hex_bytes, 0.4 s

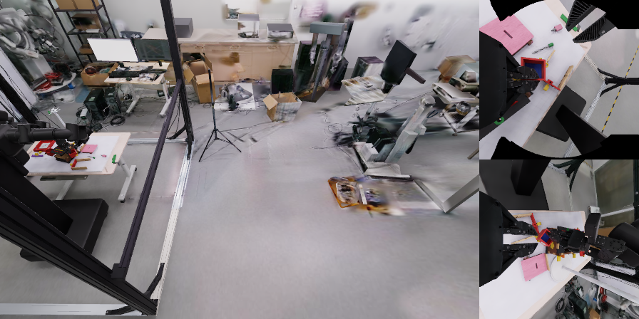R -1518 1513 1531, -69 71 17, 24 0 97, 20. L -1636 1603 1524, 31 87 -38, -78 0 -62, 5. Camera 1713, 0 74 67, 100 0 0

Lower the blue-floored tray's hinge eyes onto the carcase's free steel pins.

800800800800800800CD47CC7FA84F800800800FFF
